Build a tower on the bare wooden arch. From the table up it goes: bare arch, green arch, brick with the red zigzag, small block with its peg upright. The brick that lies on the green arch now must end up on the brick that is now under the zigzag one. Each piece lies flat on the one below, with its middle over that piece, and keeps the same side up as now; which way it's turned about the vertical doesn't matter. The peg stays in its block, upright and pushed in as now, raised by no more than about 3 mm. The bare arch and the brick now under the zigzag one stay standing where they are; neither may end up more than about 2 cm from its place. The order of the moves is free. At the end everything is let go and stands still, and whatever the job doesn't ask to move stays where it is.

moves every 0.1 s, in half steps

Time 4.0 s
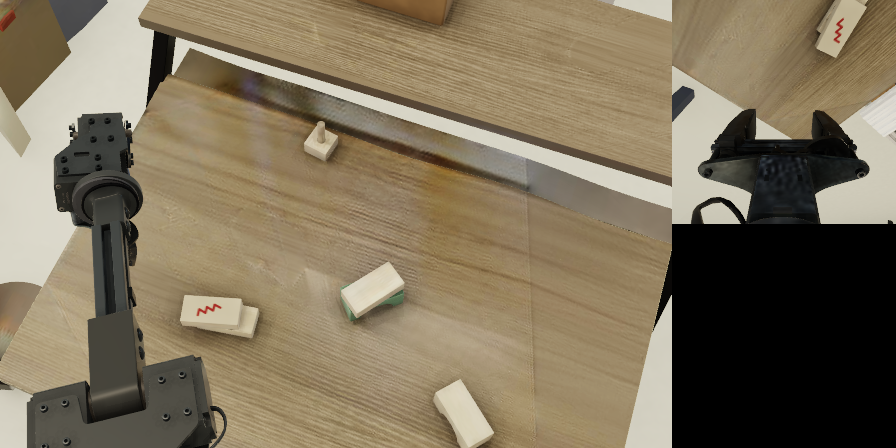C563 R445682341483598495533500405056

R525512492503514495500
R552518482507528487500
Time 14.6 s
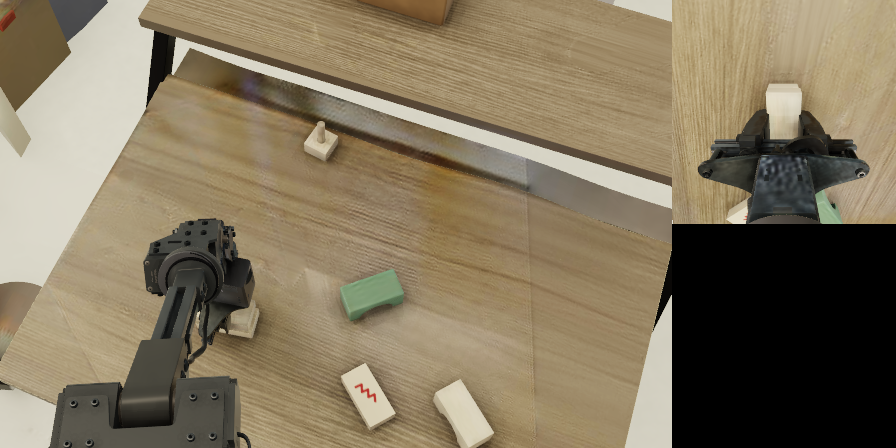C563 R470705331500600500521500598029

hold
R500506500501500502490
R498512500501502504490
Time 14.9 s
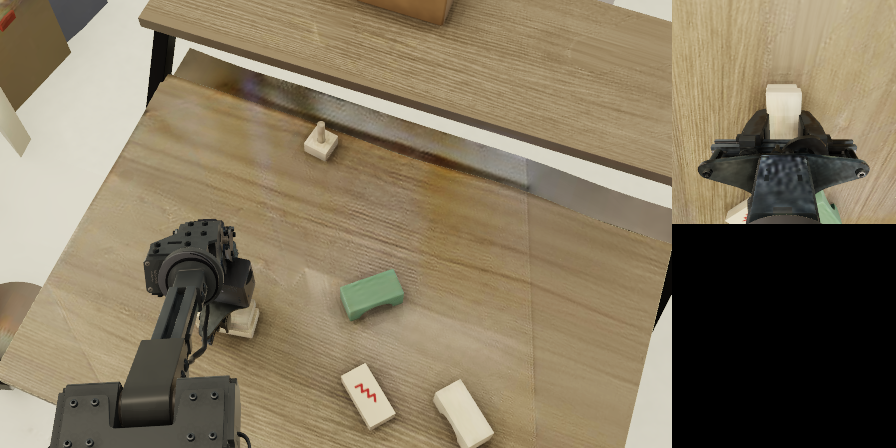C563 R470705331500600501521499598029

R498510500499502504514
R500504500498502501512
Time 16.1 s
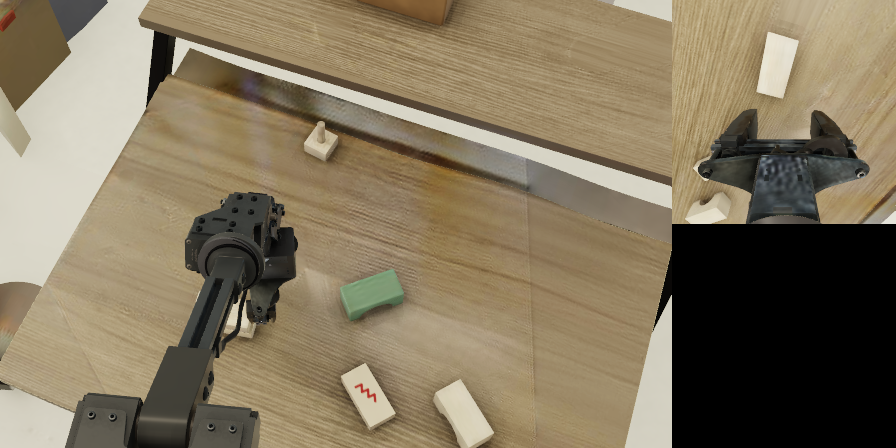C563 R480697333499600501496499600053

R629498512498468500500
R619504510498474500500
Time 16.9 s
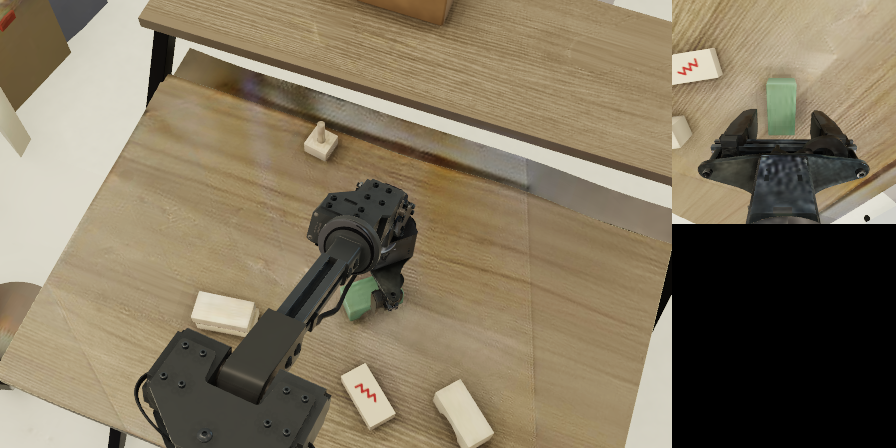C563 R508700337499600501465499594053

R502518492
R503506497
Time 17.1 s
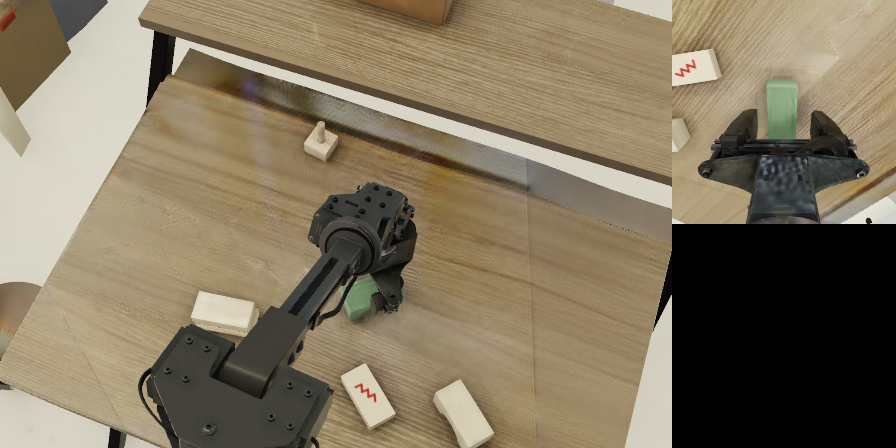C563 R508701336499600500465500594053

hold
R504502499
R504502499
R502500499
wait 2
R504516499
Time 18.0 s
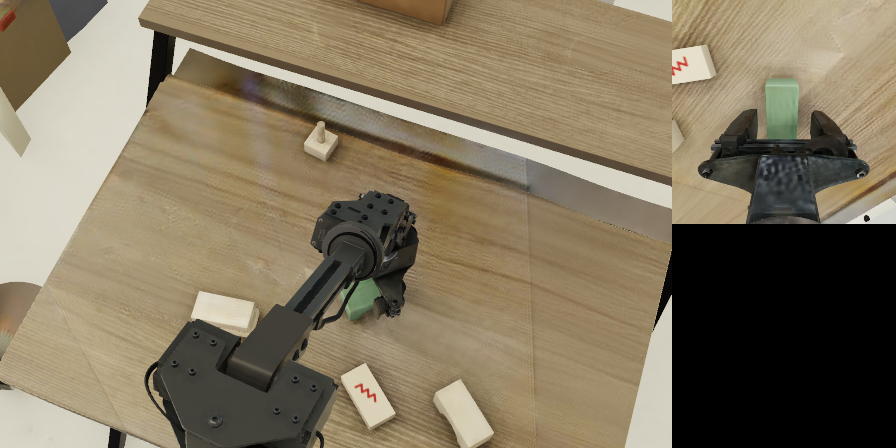C563 R509705336500600502465499593053

R501530494
R500516498498502501462
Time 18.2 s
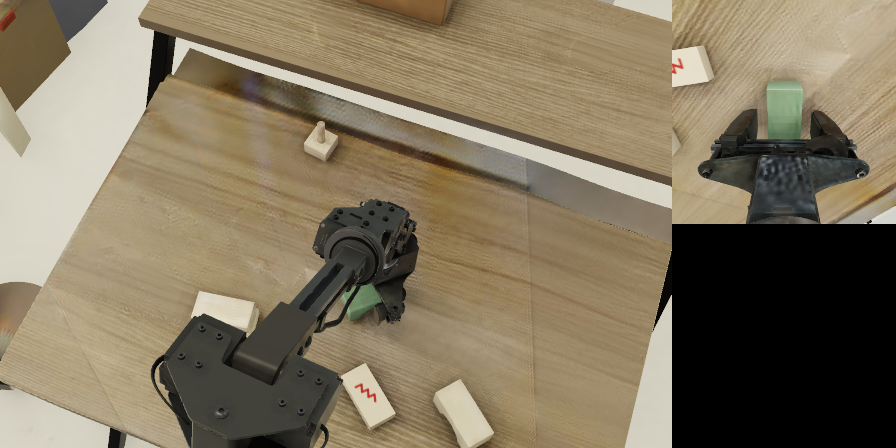C563 R509707336500600502465499594053

R500506498498502501462
R500502498500500500476
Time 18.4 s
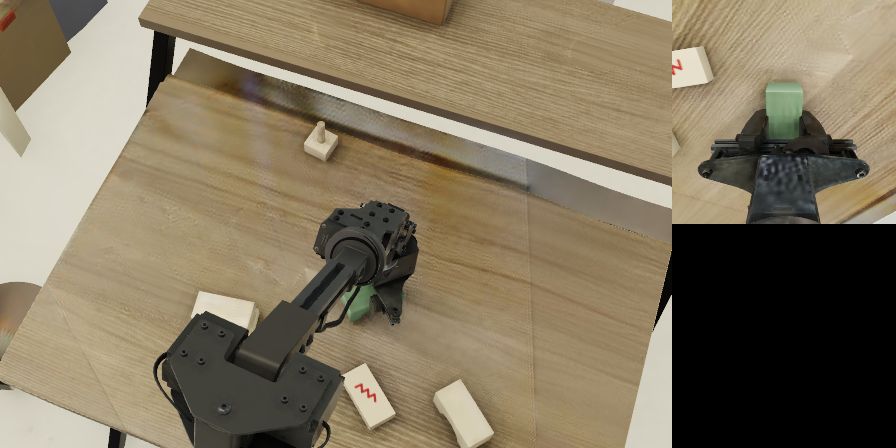C563 R509708336500600501465499594030

R500500498500500500487
R500500500500500500487
R500500498500500500487
R507468498500494498490
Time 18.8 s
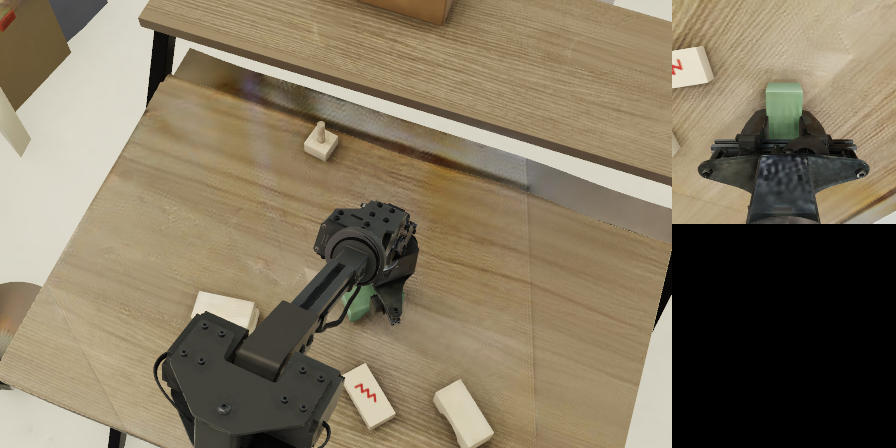C563 R509707336500600500464500593030

R513436499501486494490
R522442471501456496490
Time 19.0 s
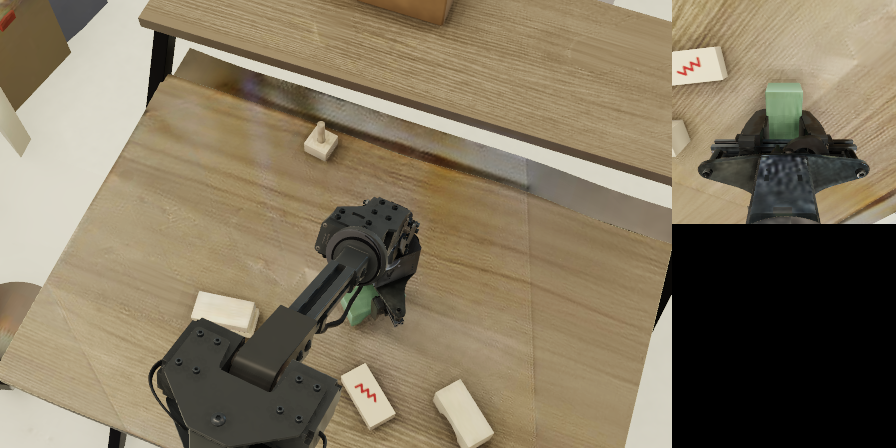C563 R510703334499600499454501589030

R532458446500426498490
R541468430498420500490
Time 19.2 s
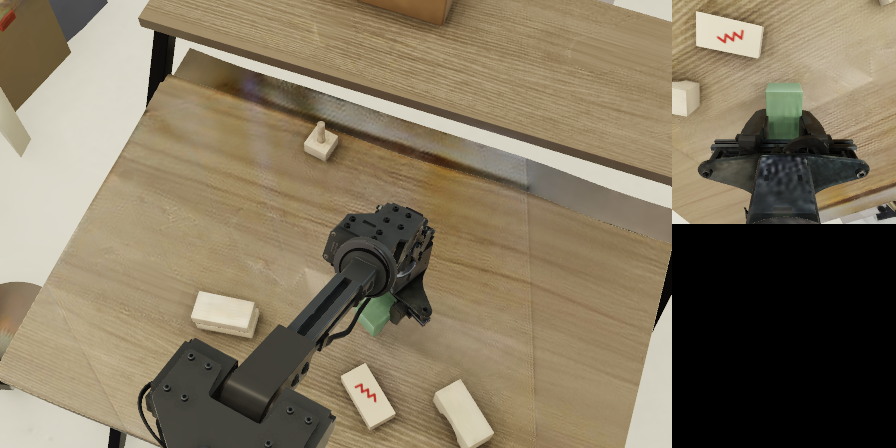C563 R513700329500600500429500570030

R545474427498416500490
R548476432500414498490
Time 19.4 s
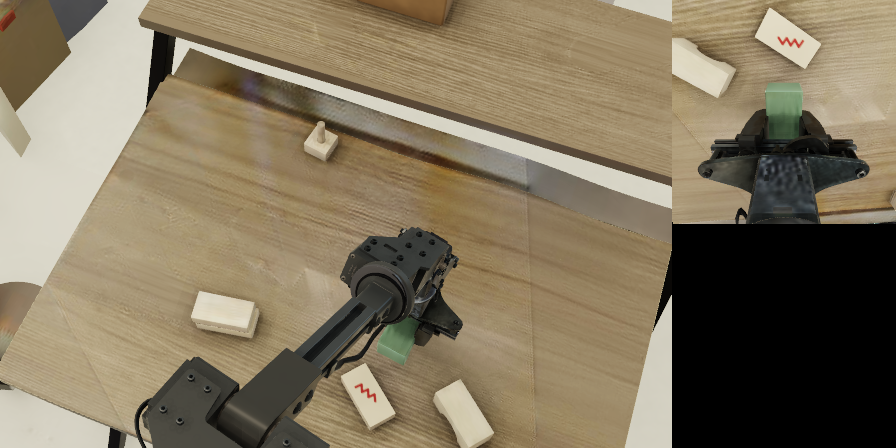C563 R517698322500600499409500541030

R547480429500414500490
R547482429500416500490
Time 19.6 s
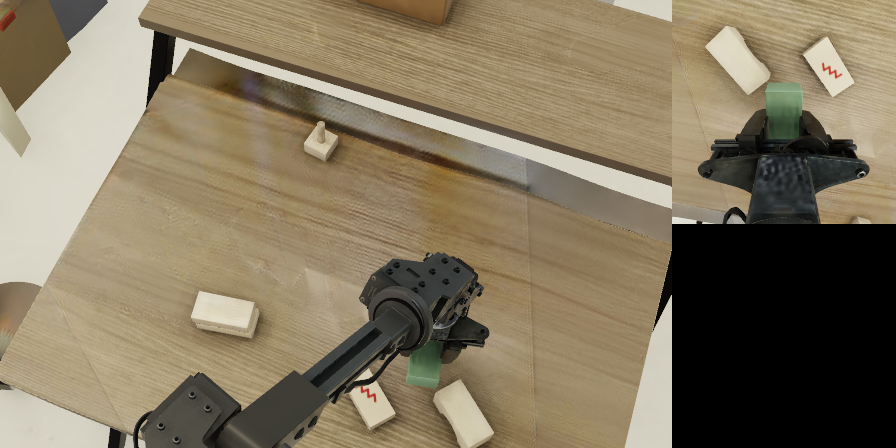C563 R522697316500600499400500506030

R546484431500420500490
R541490444501436496490
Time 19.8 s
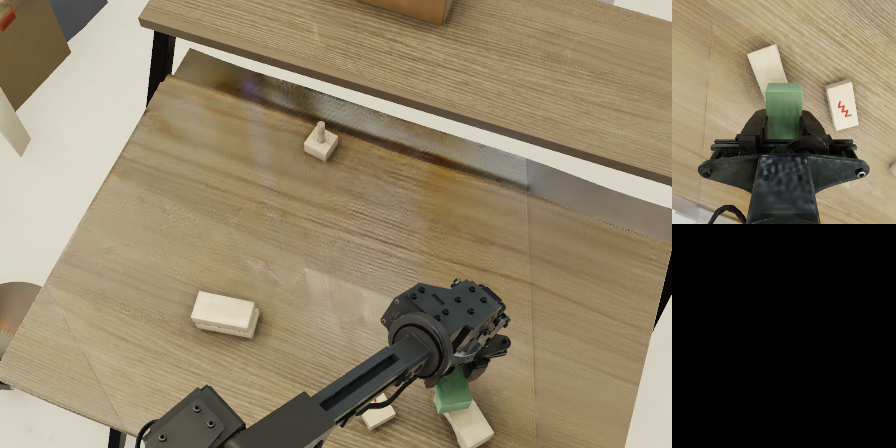C563 R526696309500600499403500476030

R536494456501450494490
R527504468500462498490
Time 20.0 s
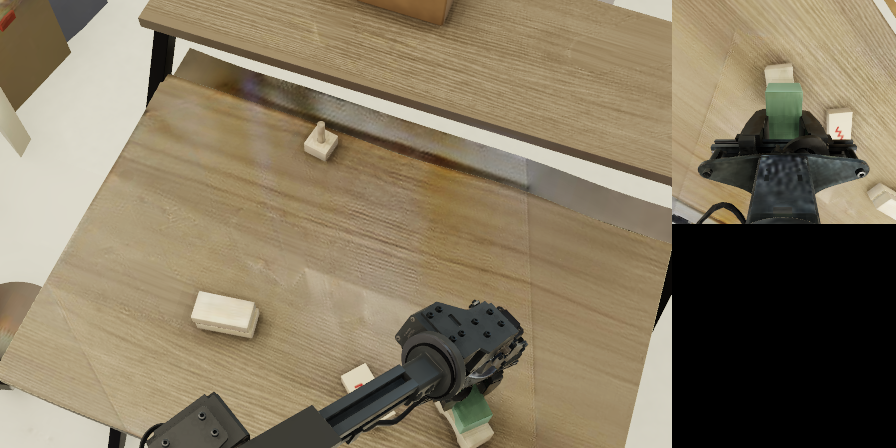C563 R529696305501600499409500459030

R517514473498474501490
R508516485498488501490
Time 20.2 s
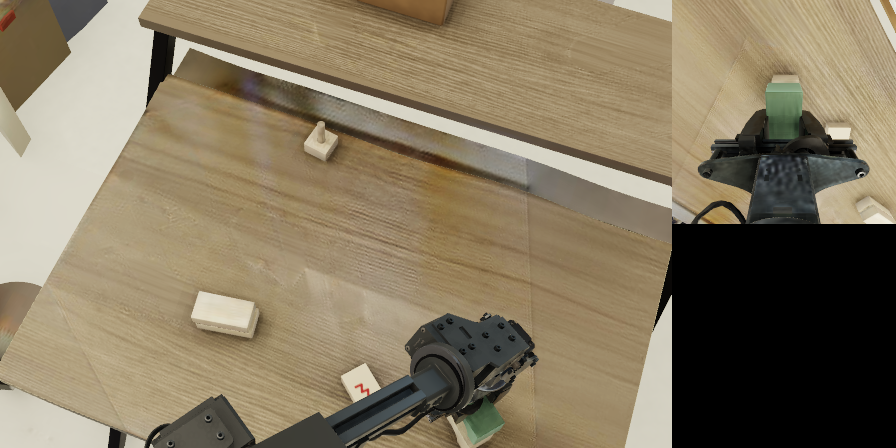C563 R531697303501600500412501452030

R500518498
R498512501
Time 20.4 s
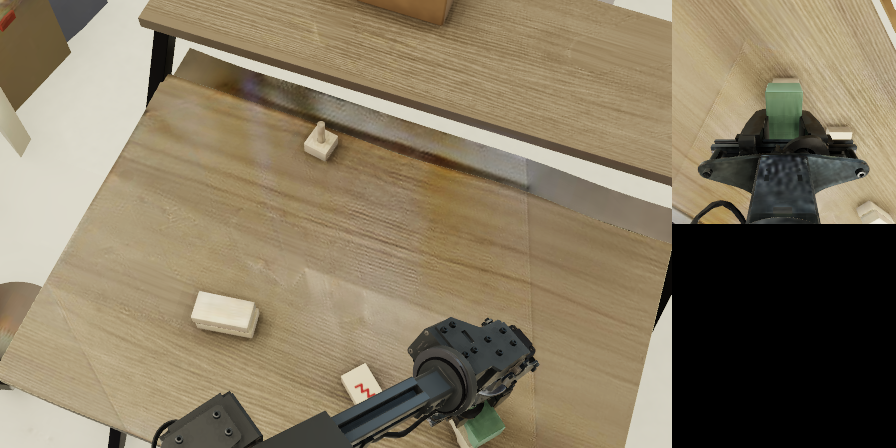C563 R531698303501600499413500451030

R498504501
hold
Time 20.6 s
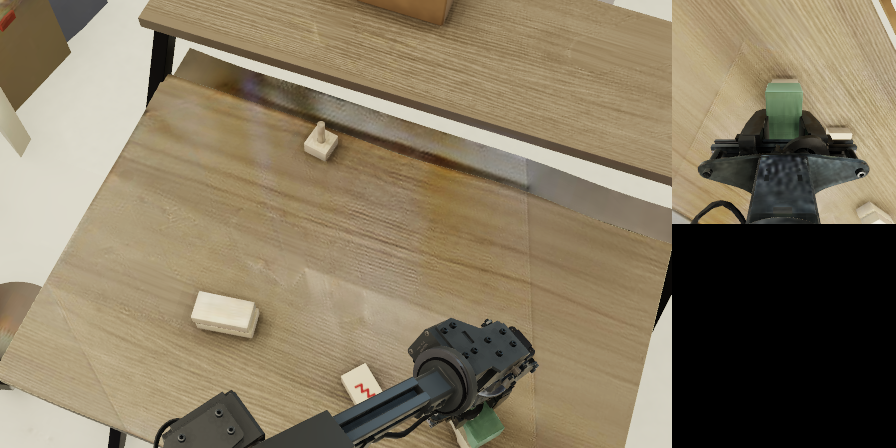C563 R531699303500600499413500451030

hold
R491506510502502500490
R485512517503502503490
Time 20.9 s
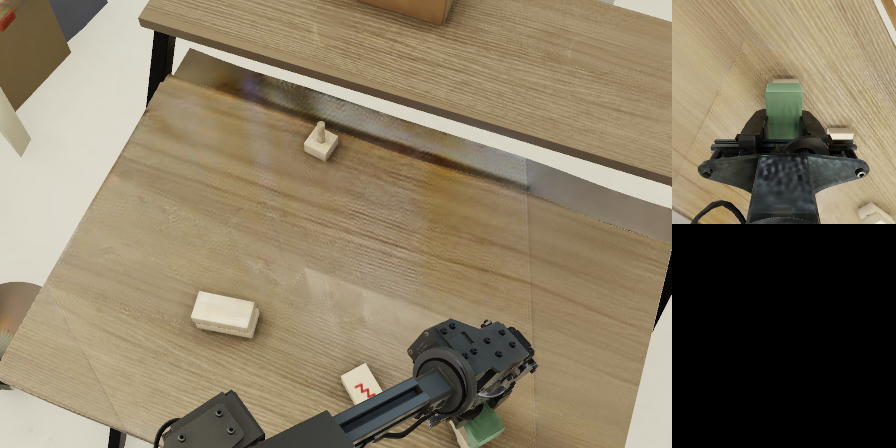C563 R531699303501600499412501452030

R489510512503502503514
R494504509502500500511
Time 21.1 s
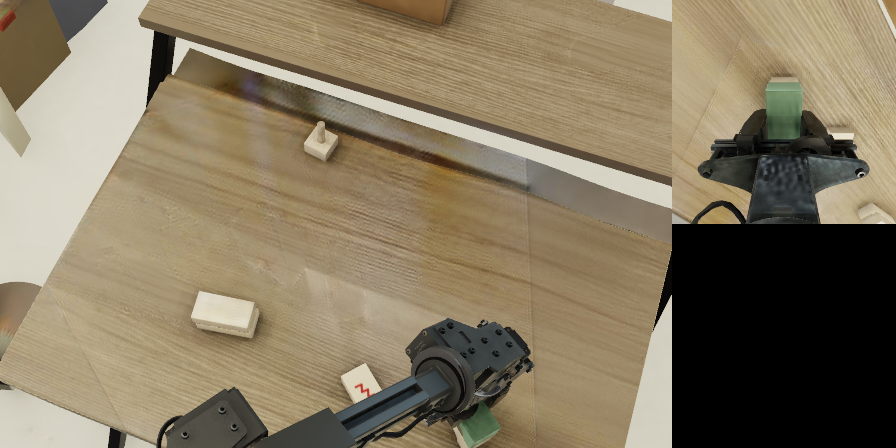C563 R530700304500600500412500452036

R497500505500500500507
R497500505
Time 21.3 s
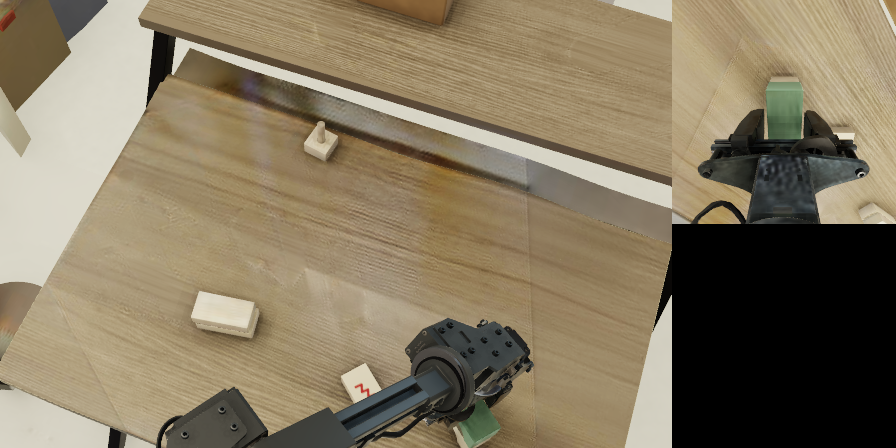C563 R530700304501600500412500452040

R497500503
R495500503
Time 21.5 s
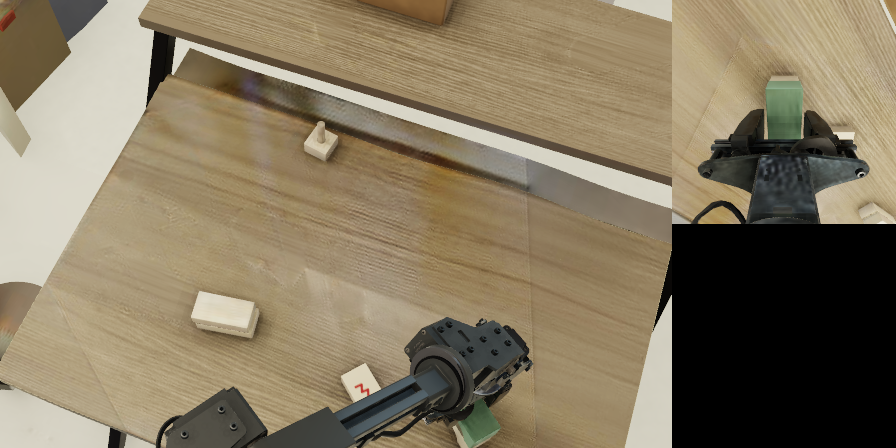C563 R530700304501600500412500452040

R504466501502504500507
R511432499504506499507
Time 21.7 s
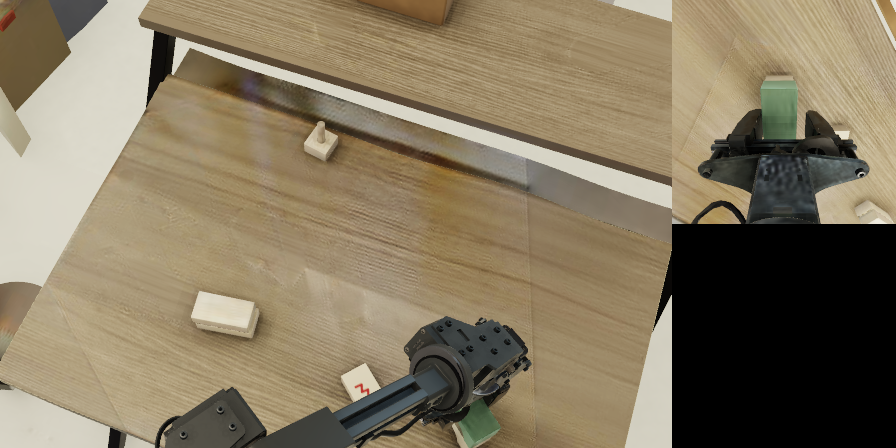C563 R529698304498600498412498452044

R485434502502502499511
R456444511503498497507
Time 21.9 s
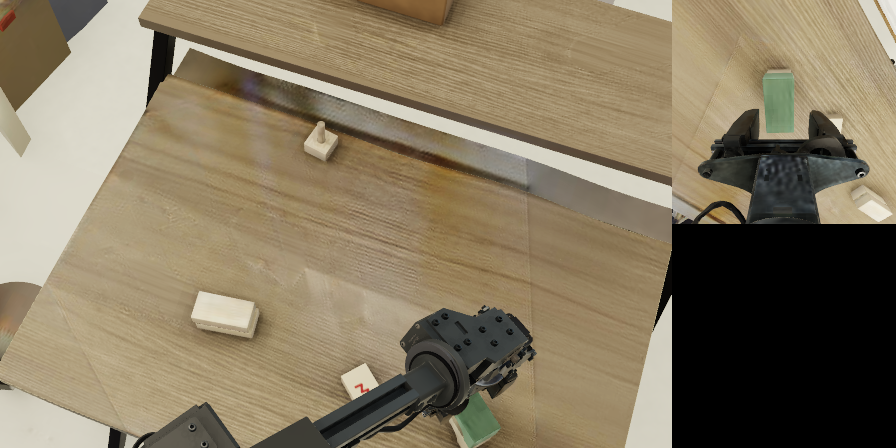C563 R528692304499600500411499454051

R430478517503496497500
R410502529505494495500
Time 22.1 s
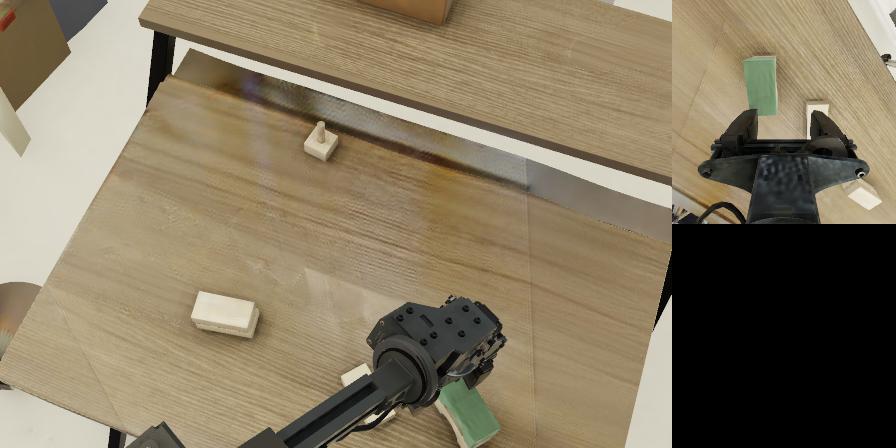C563 R520691306500600500411500454053

R419516525503492497500
R437520521502492499500
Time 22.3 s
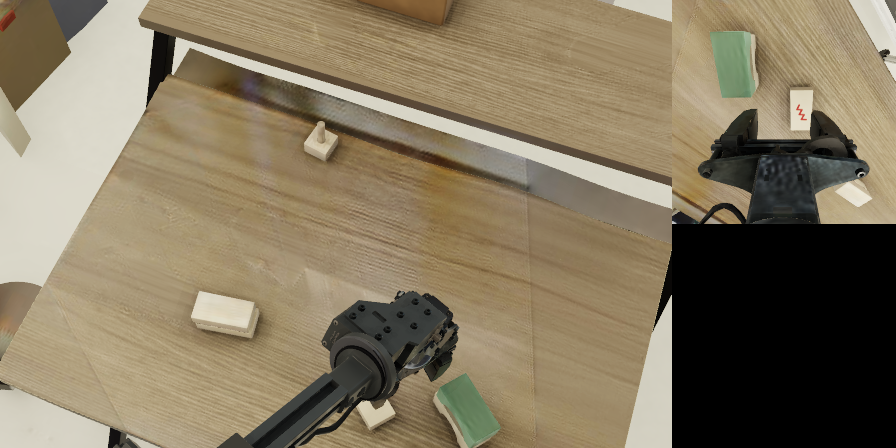C563 R514692308500600500412500453053

R453530513500494500500
R465538508498496501500
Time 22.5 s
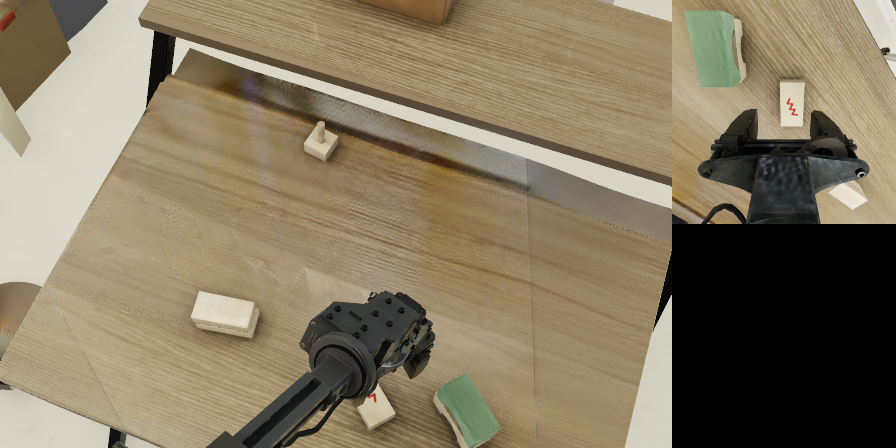C563 R510695309501600501412501452053

R479544503
R487546501
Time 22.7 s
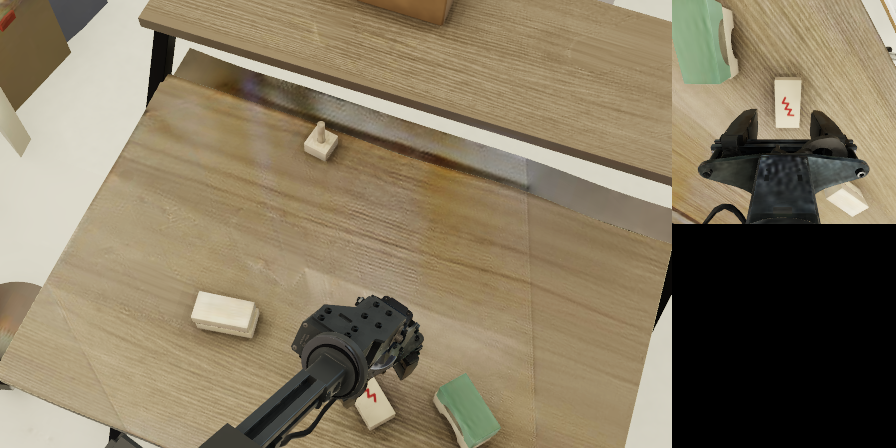C563 R507700310501600501413502451053

R494538499
R499526496
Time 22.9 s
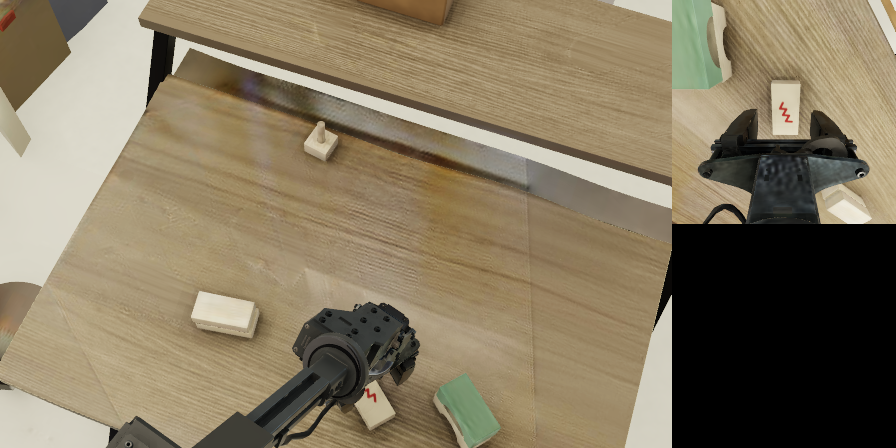C563 R507703309501600500413501451053

R500514498
R499506498
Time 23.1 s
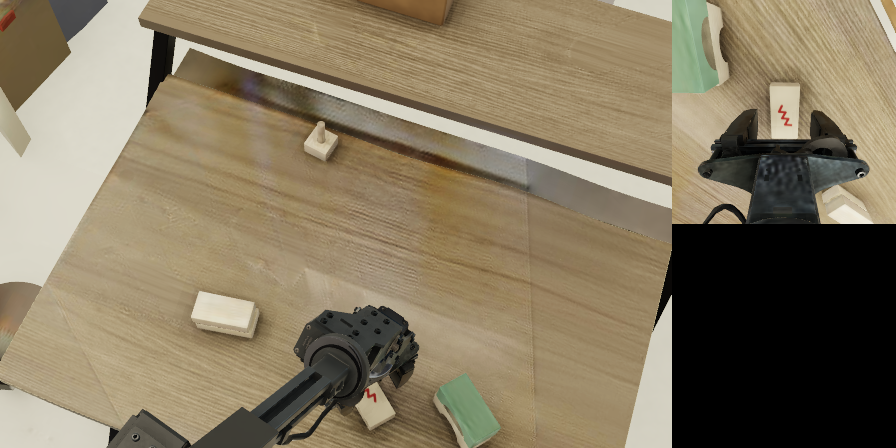C563 R507704309501600500413500451053

hold
hold
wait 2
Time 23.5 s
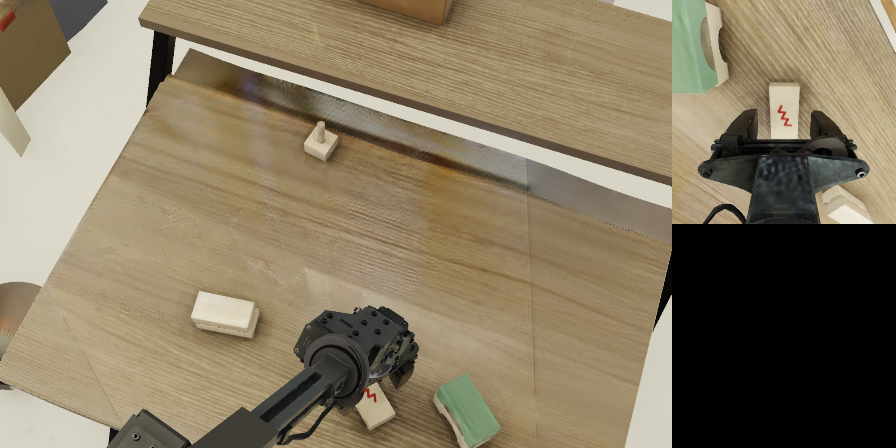C563 R507705309500600500413500451053

R500512502
R498526501
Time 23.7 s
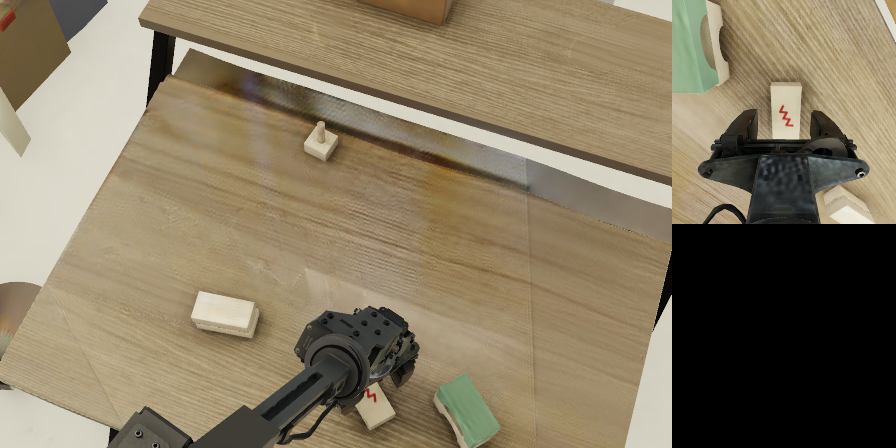C563 R507706310501600501413501451053

R496530499
R496526499
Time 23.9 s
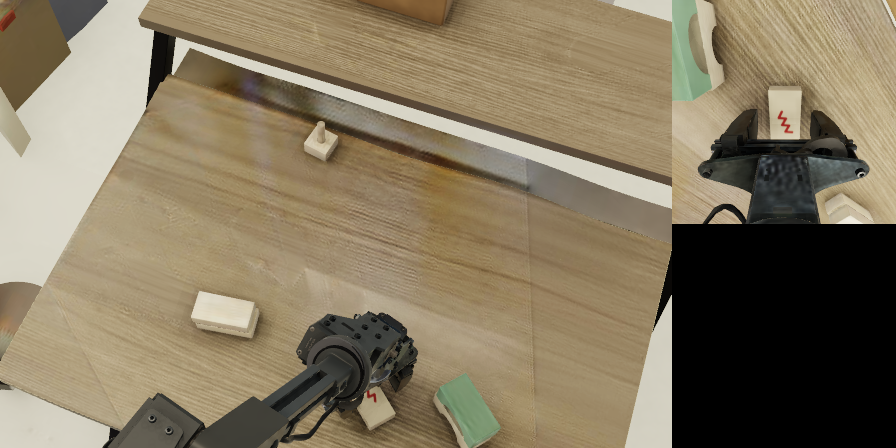C563 R507708309501600501413501452053

R498514500498500501463
R498506500498500501463
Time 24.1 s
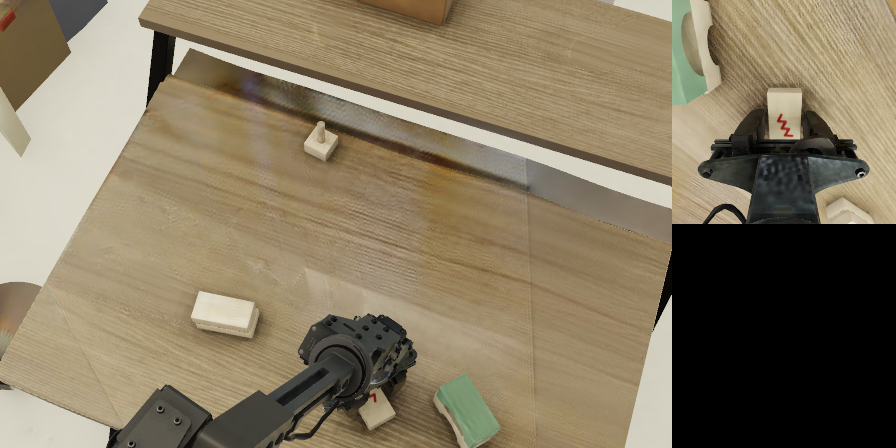C563 R507710309500600500413500452034

R498502500500500500477
R500500502500500500488
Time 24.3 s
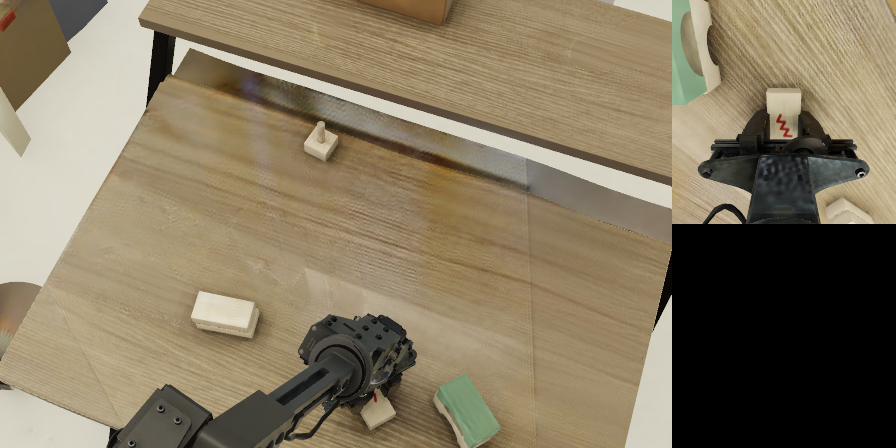C563 R507710309500600500413500452029

R500500500500500500488
R498500500500500500488
R510466501500500498490
R520430501501500496490
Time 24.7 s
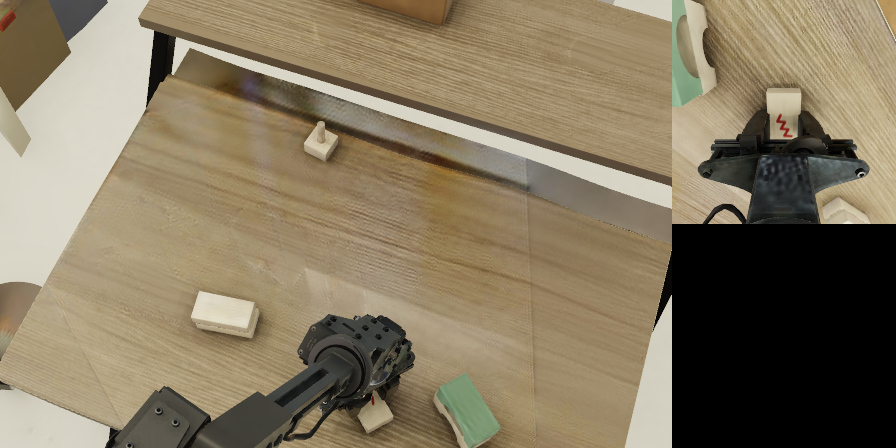C563 R506710308499600498413498452029

R541402494503498495490
R560384491506498491490
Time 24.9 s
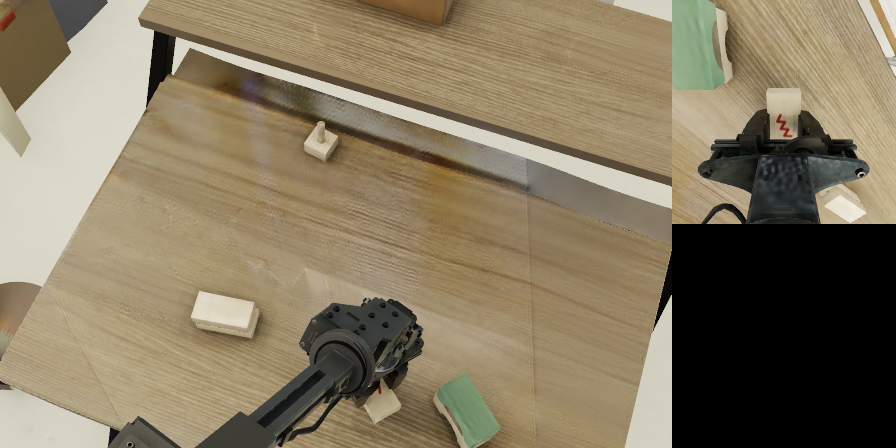C563 R507701309498600498413497450029

R586418477501502494490
R604454471500504498490
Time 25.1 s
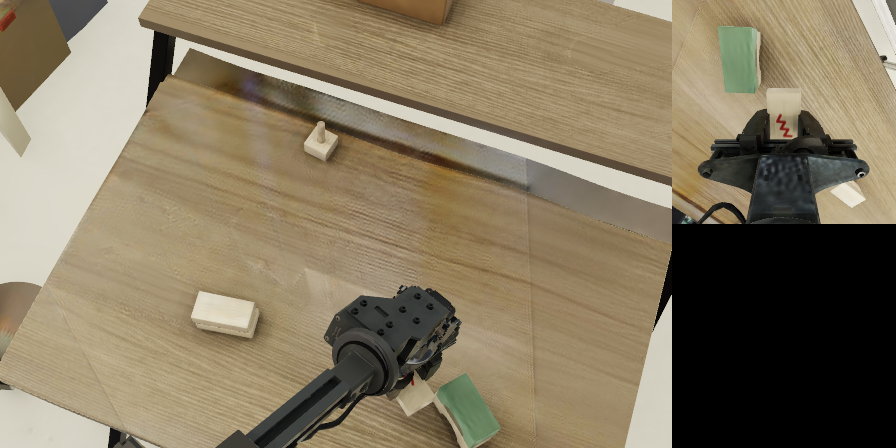C563 R517690308500600500414500448029

R590484469498508500490
R571502471498508500490
